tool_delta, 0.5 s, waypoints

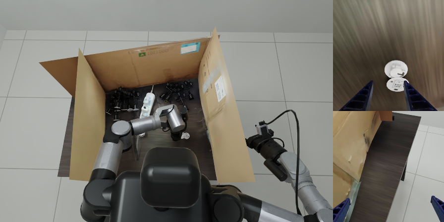R 396 1074 281, -30 59 75, 94 4 35, 103. L 62 1254 298, 10 99 -5, 30 2 95, 42. Camera 1305, -1 94 34, 100 1 0

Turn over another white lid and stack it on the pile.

L465507518499489509499
